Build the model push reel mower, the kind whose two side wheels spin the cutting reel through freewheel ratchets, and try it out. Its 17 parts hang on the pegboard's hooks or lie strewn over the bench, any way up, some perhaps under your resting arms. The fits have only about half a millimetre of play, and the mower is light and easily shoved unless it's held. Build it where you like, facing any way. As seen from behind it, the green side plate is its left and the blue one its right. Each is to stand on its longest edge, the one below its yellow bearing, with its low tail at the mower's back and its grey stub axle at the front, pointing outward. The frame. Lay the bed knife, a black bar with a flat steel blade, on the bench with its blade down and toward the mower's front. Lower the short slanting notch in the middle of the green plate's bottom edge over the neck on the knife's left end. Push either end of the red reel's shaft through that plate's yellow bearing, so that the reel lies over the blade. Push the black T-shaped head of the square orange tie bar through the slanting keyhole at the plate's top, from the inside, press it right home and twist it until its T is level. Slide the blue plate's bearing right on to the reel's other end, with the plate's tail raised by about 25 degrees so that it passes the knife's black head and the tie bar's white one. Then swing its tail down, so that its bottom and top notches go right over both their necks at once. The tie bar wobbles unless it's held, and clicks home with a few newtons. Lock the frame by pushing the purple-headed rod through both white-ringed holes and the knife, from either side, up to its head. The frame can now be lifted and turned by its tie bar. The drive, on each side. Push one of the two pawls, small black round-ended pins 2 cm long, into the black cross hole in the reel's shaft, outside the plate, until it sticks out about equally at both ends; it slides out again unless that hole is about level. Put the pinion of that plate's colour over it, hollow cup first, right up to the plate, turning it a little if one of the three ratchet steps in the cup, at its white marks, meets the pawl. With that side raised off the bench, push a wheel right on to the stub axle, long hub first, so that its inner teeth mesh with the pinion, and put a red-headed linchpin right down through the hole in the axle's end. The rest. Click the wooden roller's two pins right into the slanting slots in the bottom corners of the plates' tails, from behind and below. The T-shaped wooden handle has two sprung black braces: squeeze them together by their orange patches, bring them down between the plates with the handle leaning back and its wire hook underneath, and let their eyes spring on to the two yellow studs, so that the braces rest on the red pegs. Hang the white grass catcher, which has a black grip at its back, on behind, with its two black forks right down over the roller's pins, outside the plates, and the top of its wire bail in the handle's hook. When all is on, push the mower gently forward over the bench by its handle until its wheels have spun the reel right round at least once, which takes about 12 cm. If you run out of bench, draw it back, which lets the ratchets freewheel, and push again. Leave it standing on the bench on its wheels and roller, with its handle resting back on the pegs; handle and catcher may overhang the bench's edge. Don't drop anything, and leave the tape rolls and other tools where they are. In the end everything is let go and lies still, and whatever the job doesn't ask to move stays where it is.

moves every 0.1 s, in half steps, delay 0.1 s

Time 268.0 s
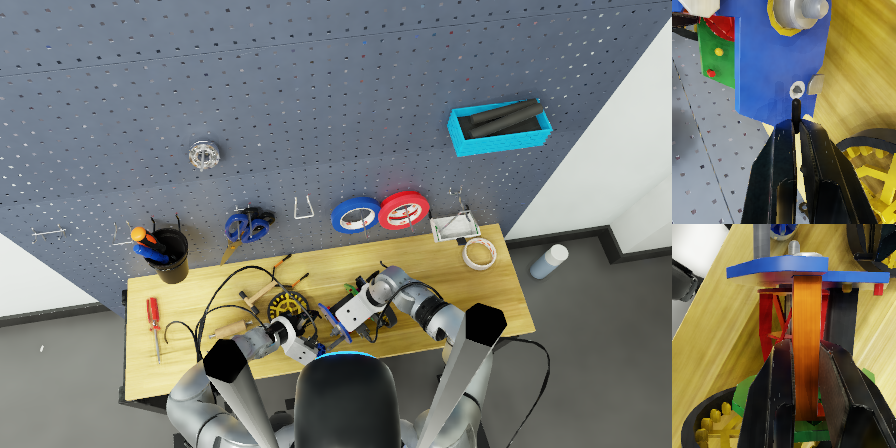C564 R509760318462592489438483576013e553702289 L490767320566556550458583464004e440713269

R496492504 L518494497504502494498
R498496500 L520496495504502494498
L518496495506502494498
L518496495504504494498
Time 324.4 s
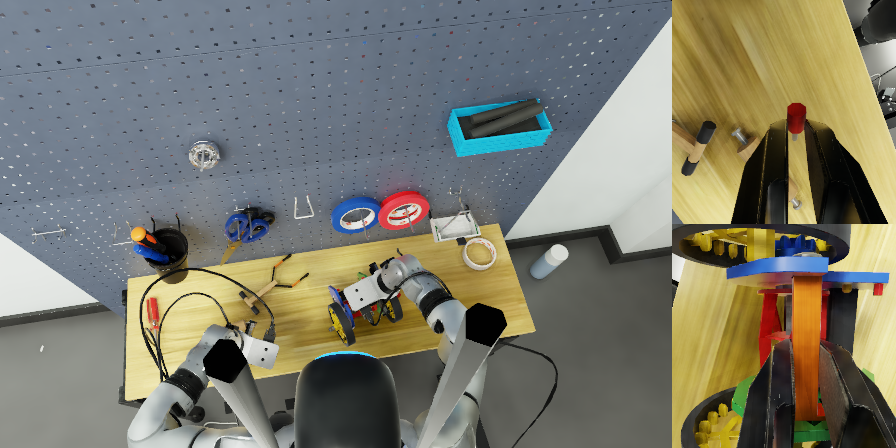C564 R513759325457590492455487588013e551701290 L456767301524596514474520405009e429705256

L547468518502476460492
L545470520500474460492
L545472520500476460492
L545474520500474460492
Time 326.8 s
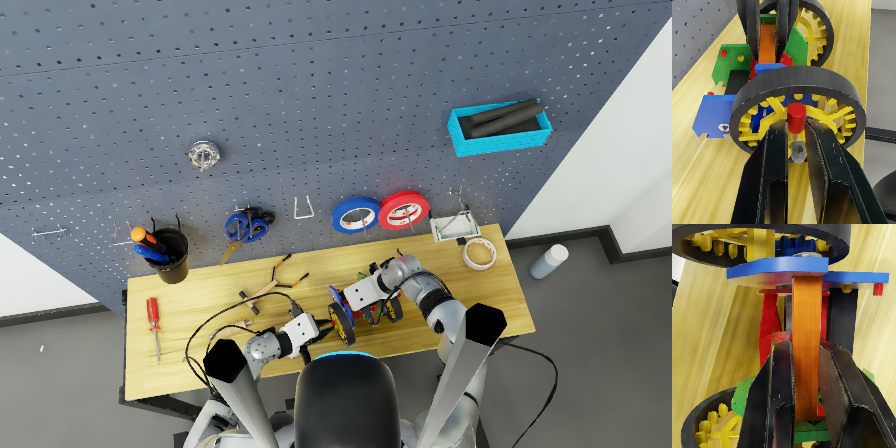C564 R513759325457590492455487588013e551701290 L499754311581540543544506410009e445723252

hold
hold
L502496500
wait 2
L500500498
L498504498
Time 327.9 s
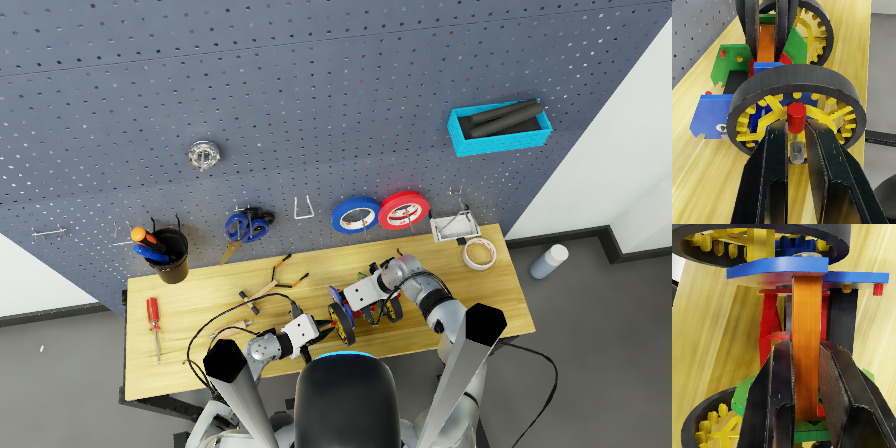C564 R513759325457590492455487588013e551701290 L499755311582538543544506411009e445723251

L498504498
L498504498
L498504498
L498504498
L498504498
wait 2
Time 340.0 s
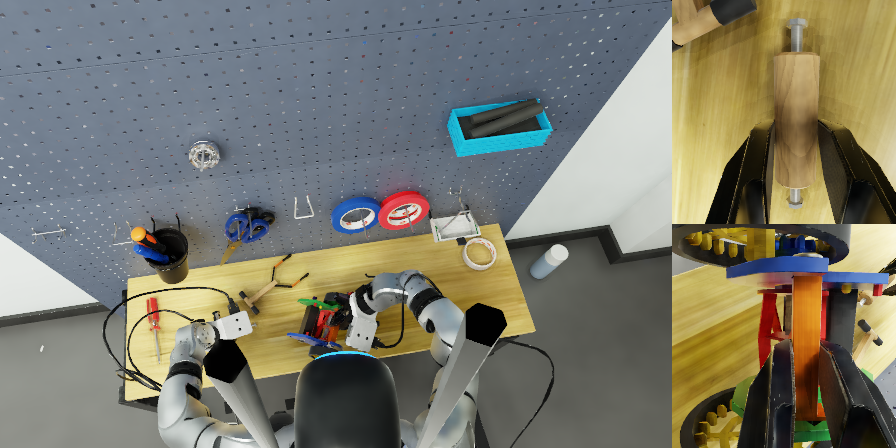C564 R498756310443579478418447520013e548701291 L441780313526592529537518409023e436713262

L531448515485464477490
L528454509483464477490
L528456511483462477490
L526460511483462475490
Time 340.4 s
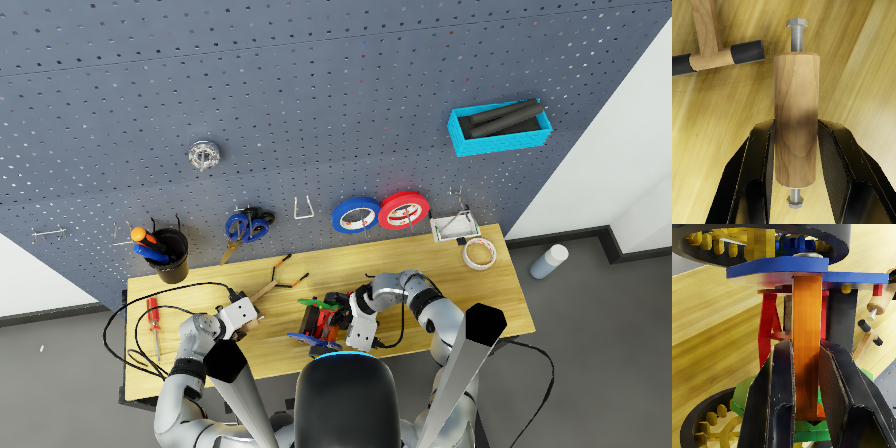C564 R498756310443579478418447520013e548701291 L448773313533592523555502417023e435712261

L529462515483464475490
L531464517485464475490
L533468520483464475490
L535472520483464475490
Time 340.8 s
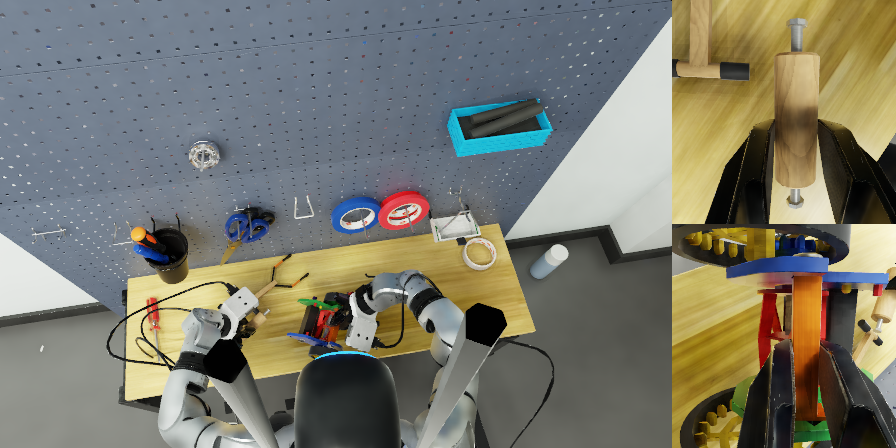C564 R498756310443579478418447520013e548701291 L454769313541589519570483431023e436713263

L533474520483464475490
L533480516481464477490
L535480518483464477490
L541482518483464477490
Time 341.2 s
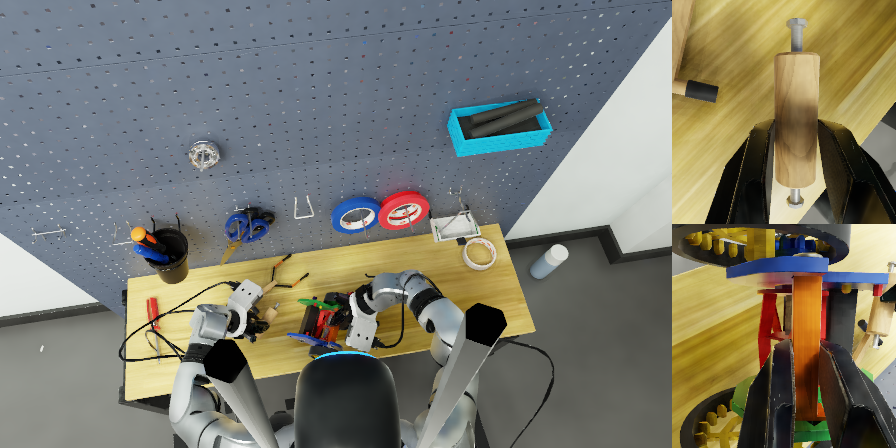C564 R498756310443579478418447520013e548701291 L462767315550585517579463451023e441714267

L539484518483466477490
L531484519485470481490
L525486517489474485490
L513486515496484492490
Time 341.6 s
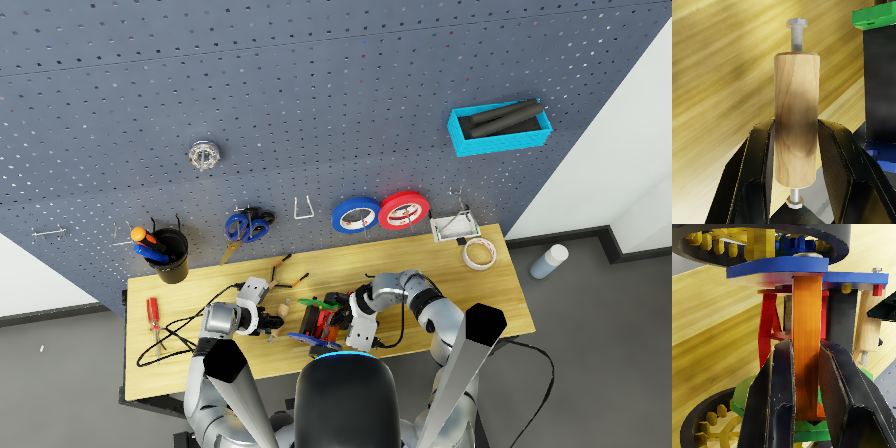C564 R498756310443579478418447520013e548701291 L469766316556581517581450468023e444716269

L511484513500490494490
L509482512502494496490
L516482511502494496490
L516484509500494496490
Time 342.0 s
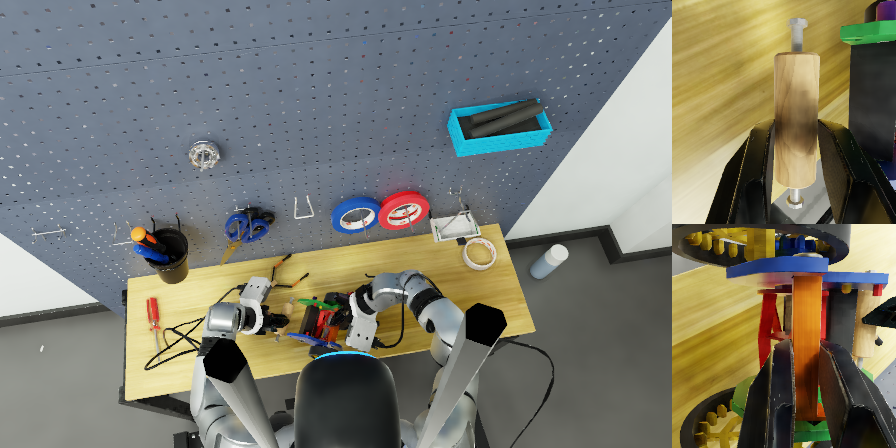C564 R498756310443579478418447520013e548701291 L472766316558580518581447475023e446717270

L514484509502494496490
L512484509500494496490
L508484510502496496490
L502486510
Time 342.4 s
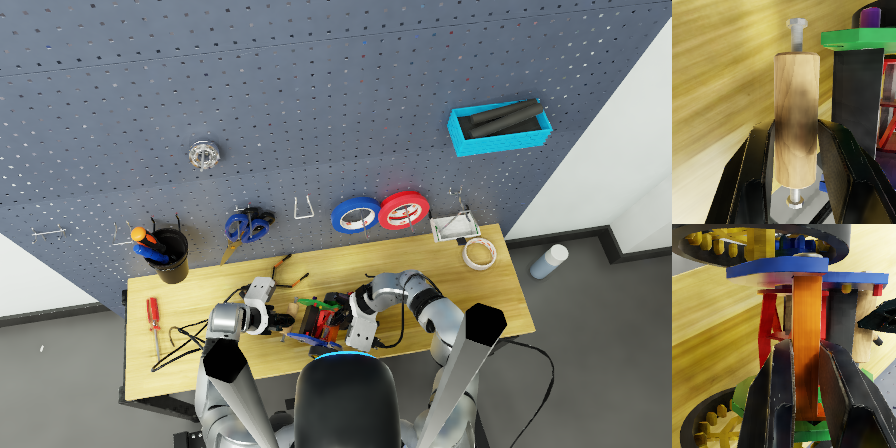C564 R498756310443579478418447520013e548701291 L474765316559579518580445478023e448718270

L499486512
L499486512
L499486512
L499488512
L500490510
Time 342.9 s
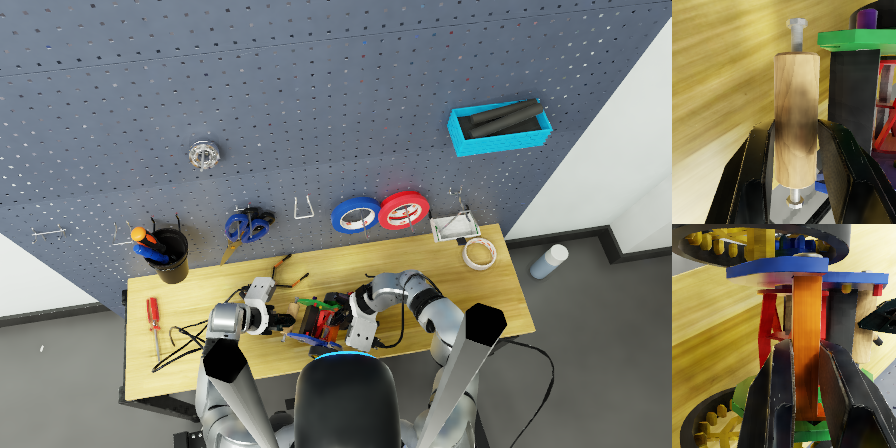C564 R498755310443579478418447520013e548701291 L475764316559578518580444479023e448718270

L500492508
L498496504
hold
hold
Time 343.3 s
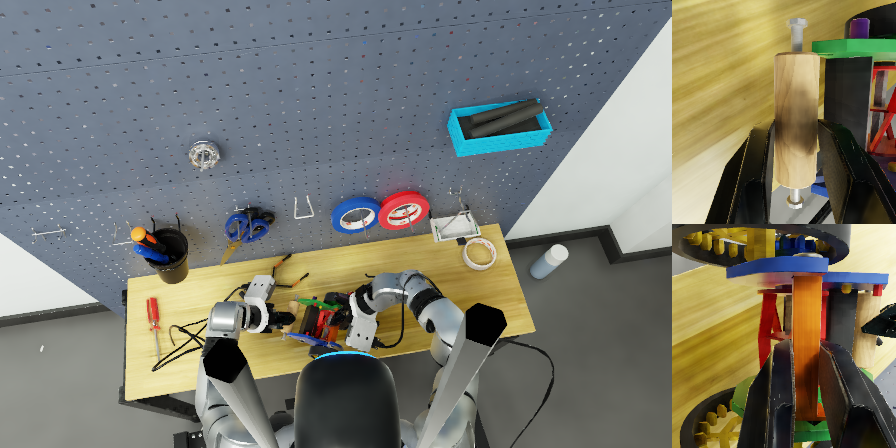C564 R498755310443579478418447520013e548701291 L475763317560578519580444478023e448718270

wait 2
L502498500498500500490
L504496496496500502490
L508496496
L512494495
L516496495
L516496493
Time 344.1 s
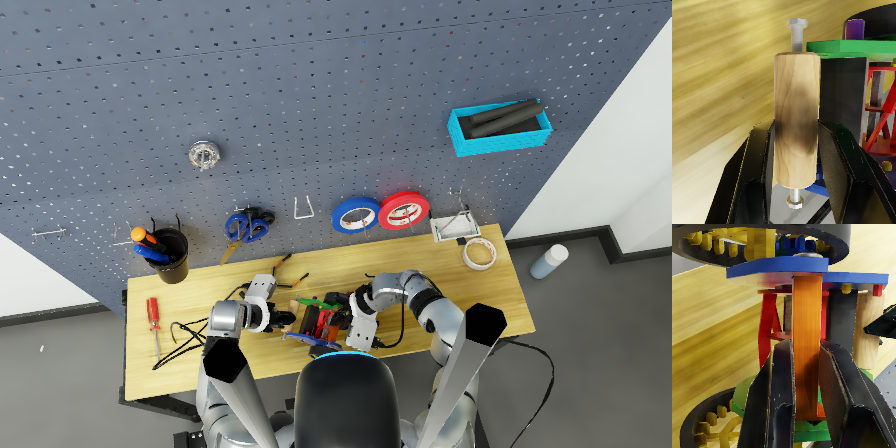C564 R498755310443579478418447520013e548701291 L475762317558579519581445479023e448718270

L514498495
L512498495
L512500495
L512500495498502494490
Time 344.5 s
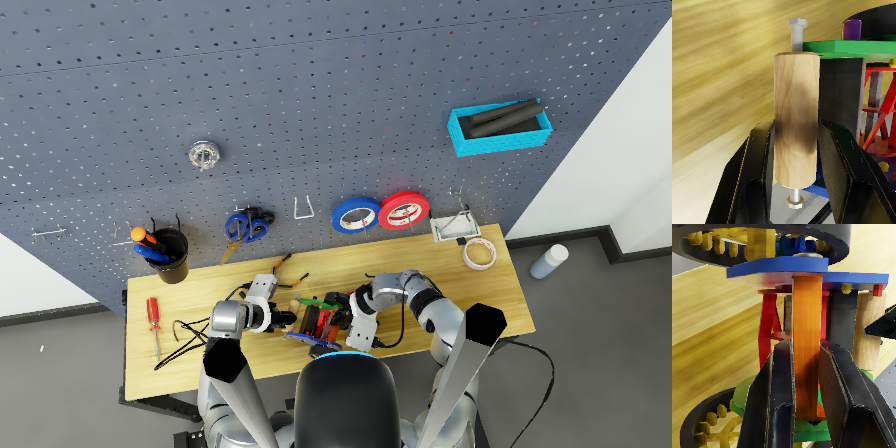C564 R498755310443579478418447520013e548701291 L475762317557580519582447480023e449718270

L512500495498502494490
L512500495
L512500495
L510498496
L510498496
L510498496
L506498498
L506498498
L506498498
L504498498
L504498498
L504498500
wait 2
L498502502
L494506502
L492508504
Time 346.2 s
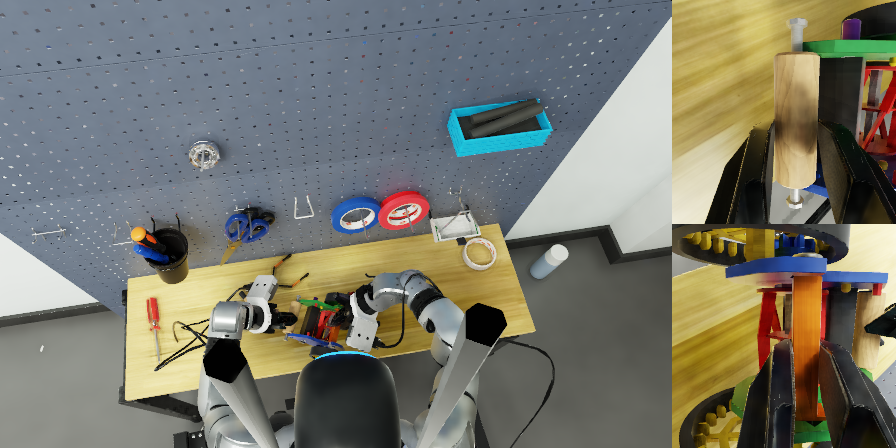C564 R499756310444580478417447520013e548701291 L476762316558579518581445480023e449719270

L494506504
L494504504
L494502502
L494502502
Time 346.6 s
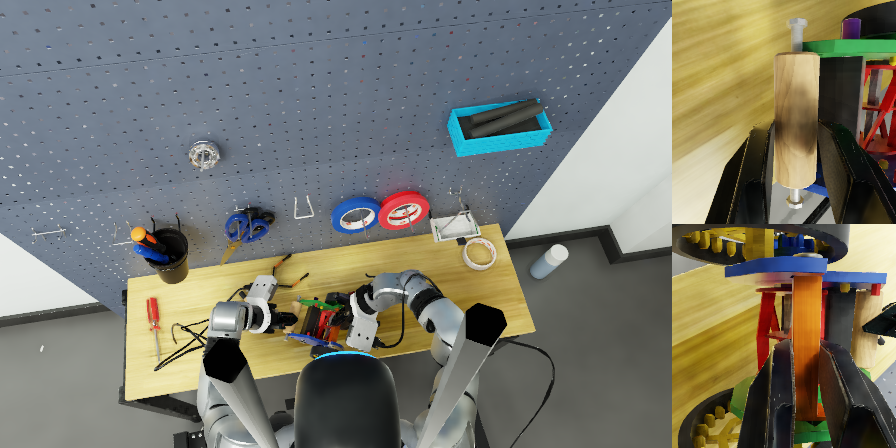C564 R499756310444580478417447520013e548701291 L476763316560578518580443480023e448718270

L494502502
L494502502
L494502502
L494502502
L494502502
L496502502
L496502502
L496502502
L496502502
L496502502
L496502500
hold
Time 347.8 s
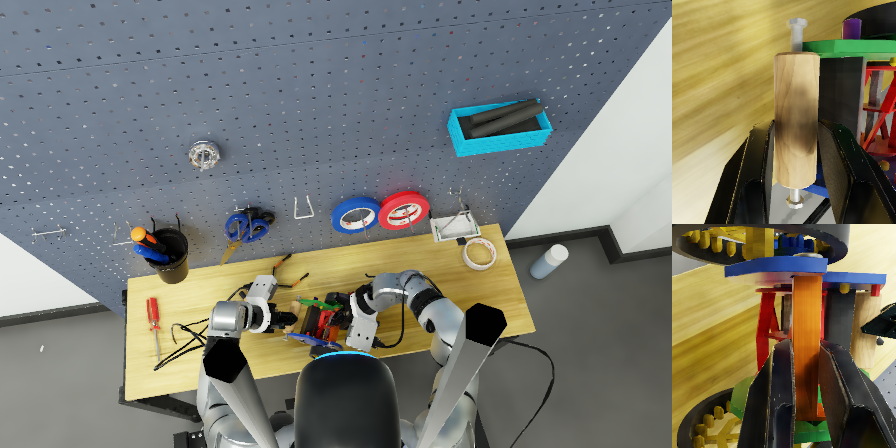C564 R498756310443580478418447520013e548701291 L476763316560578518580444479023e448718270

L500506500498500502490
L502510498496500502490
L500510498
L500508496
R504502498 L496504500
R504502498 L496504500
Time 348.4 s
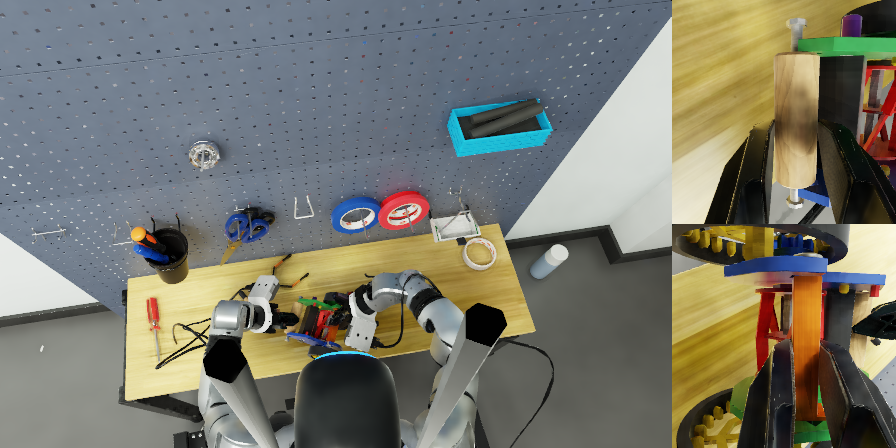C564 R498755310443579478418446520013e548701291 L477764316560578516580443480023e449718271

R504502498 L494504500
L494502500
R504502500 L494502500
L494502500
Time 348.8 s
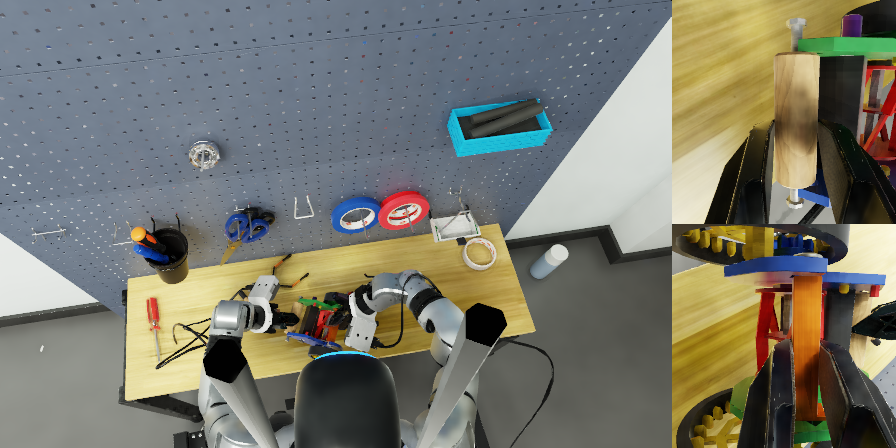C564 R498755310443579479418446520013e548701291 L477764316560578516580443480023e449718271

L496502500
L496502502
L496502502
hold
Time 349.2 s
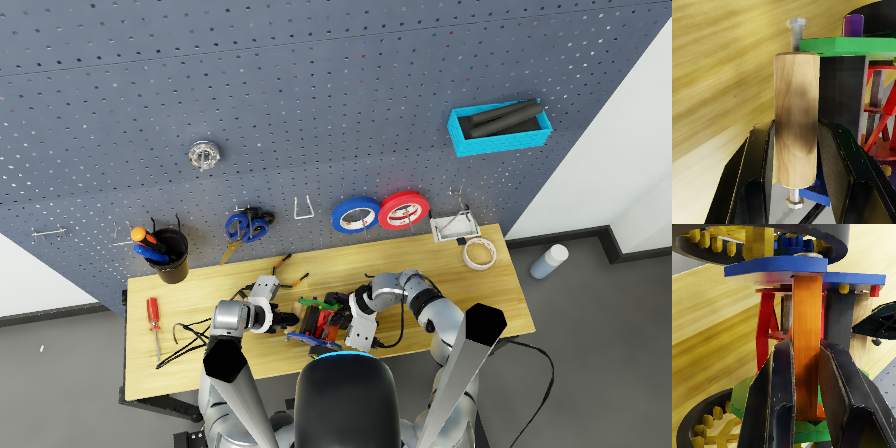C564 R498755310443579478418446520013e548701291 L477764316560579516580443480023e449718271

hold
hold
hold
L500496500
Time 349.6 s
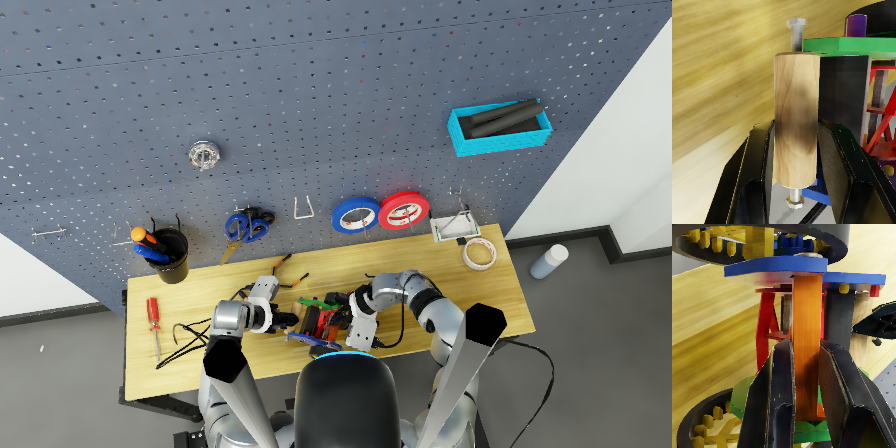C564 R498755310443579478418446520013e548701291 L477764316560579516580443480023e449718271

L500492500
L502490498
L506490498
L504492498
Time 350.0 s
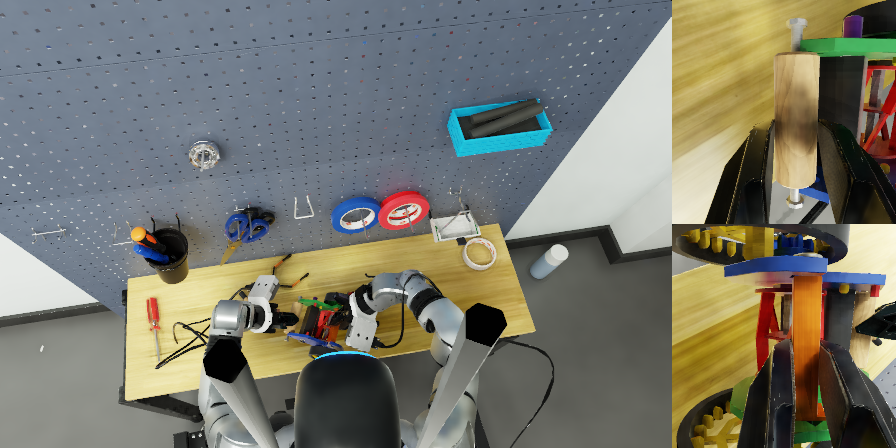C564 R498755310443579478418446520013e548701291 L477763316559579516580444480023e449718271

L506496498
L506498498
L506498498
L506498498
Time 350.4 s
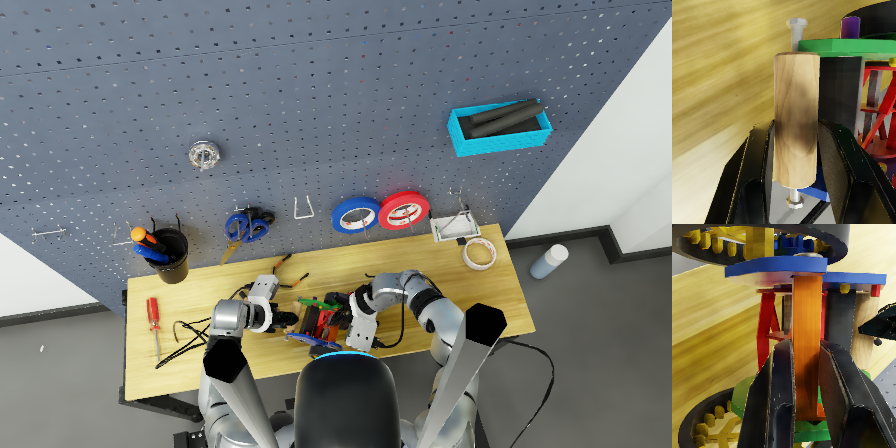C564 R498755310443579478418446520013e548701291 L476763316558579517581445480023e449718271

L506498498
L504498498
L504498498
hold
hold
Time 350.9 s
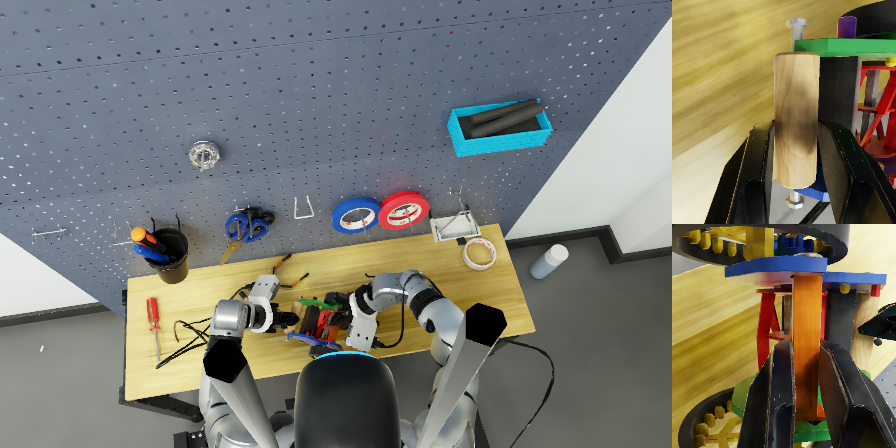C564 R498755310443579478418447520013e548701291 L477763316559579516581444480023e449718271

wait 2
L504498498
L508498496
L510496496
L512494497
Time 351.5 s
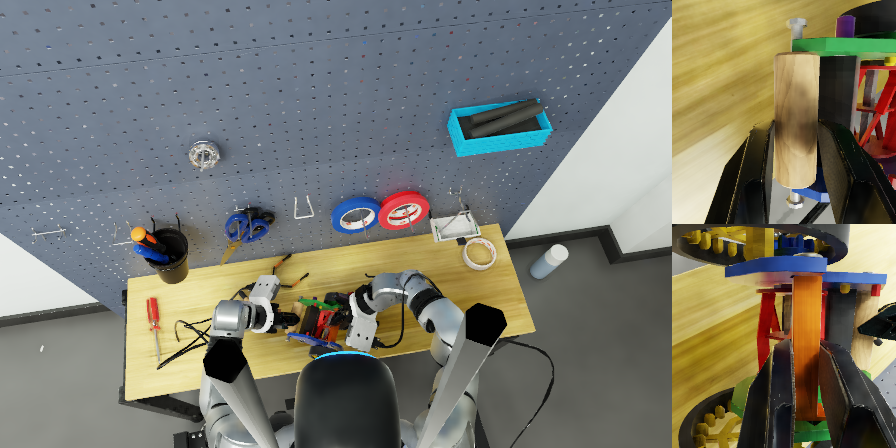C564 R498755310443579478418447520013e548701291 L477763316558580517581445481023e449719271

L514492497
L518490497
L516492497
L506496498
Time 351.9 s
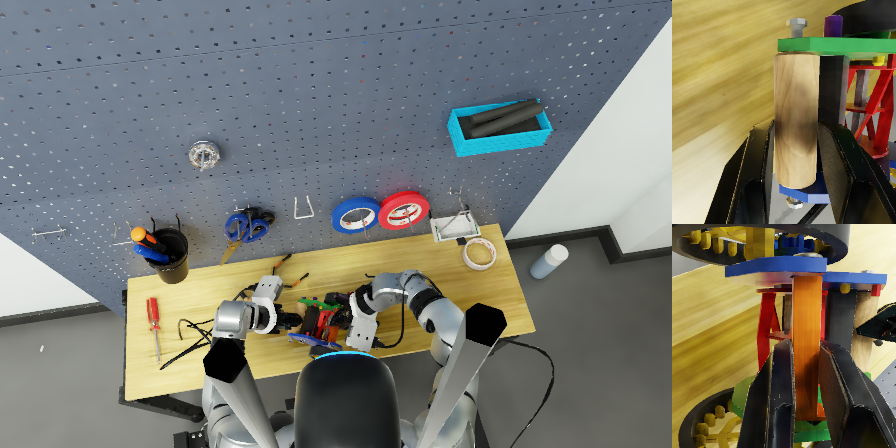C564 R498755310443579478418447520013e548701291 L479762315558579517581445481023e450719270

L506498498
L506498498
L506498500
L506498500
L506498500
L506498500
L506498500
L506498500
L504498500
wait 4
L502498500500500498514
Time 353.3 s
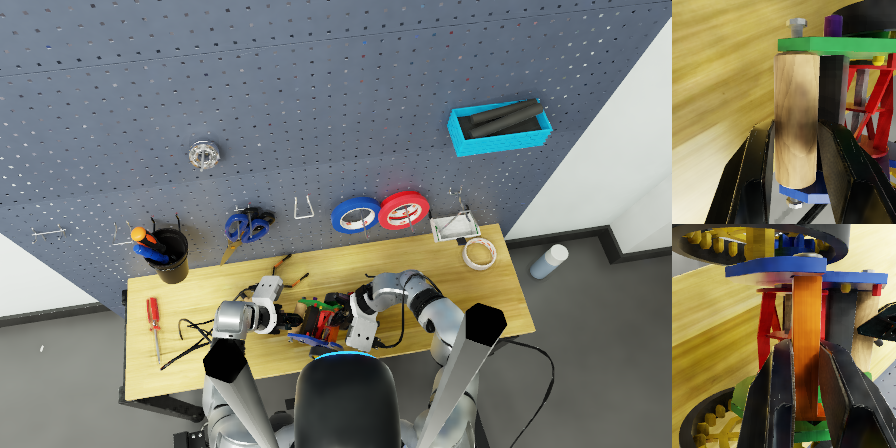C564 R498755310443579478418447520013e548701291 L479762315558580517581445481023e451719270

L502498500500500498513
L500500500500500500509
L494502500
L494502500
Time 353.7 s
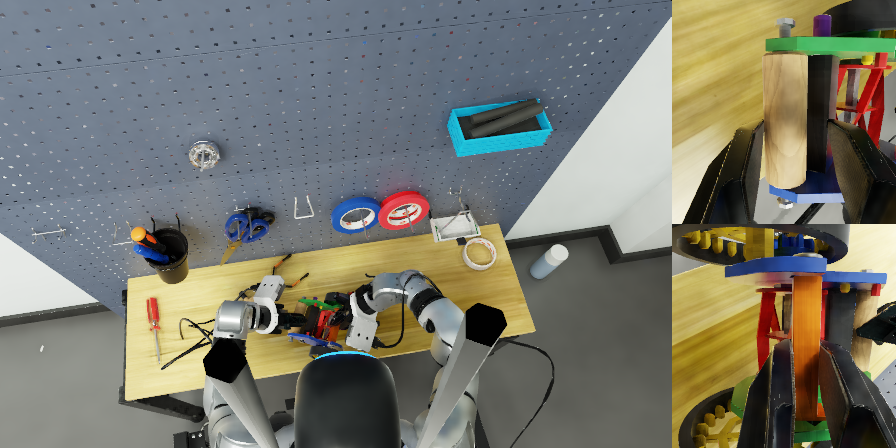C564 R498756310443580478418447520013e548701291 L480761315560578516580443480036e451719270

L494502500
L478484497500496504500
L460464494500494506500
L452470500501482514500
L456490504501472520500
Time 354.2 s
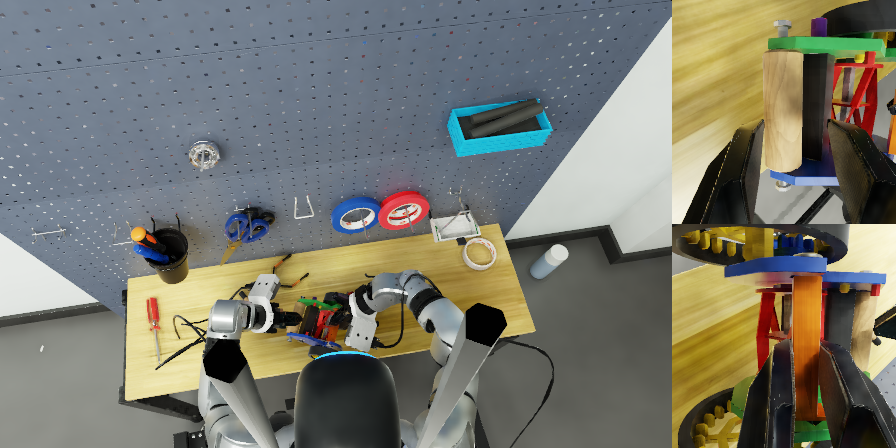C564 R498755310443579478418446520013e549702291 L476758315557580518582446482036e449718270

R508500498498514494490 L464504508501466522500
R514502499496530490490 L461508512503464524500
R512500499494542490490 L459514512501462526500
R506494502494544492490 L459516512501462526500
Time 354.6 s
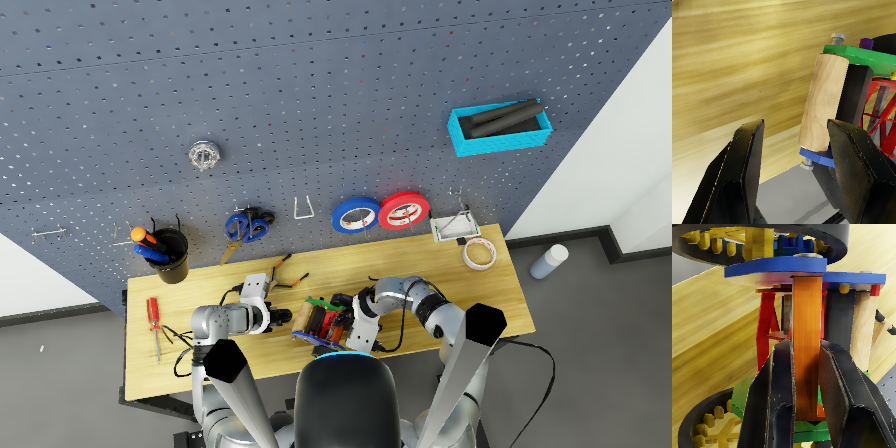C564 R501757309445582485418452532013e554702288 L471758317540587530591459499036e449720268

R506492504494544492490 L459518510501462528500
R510496504492544490490 L456522508501462530500
R510496506492544490490 L456524510501460530500e507512478
R512498505492544490490 L452526510501460532500e499510478
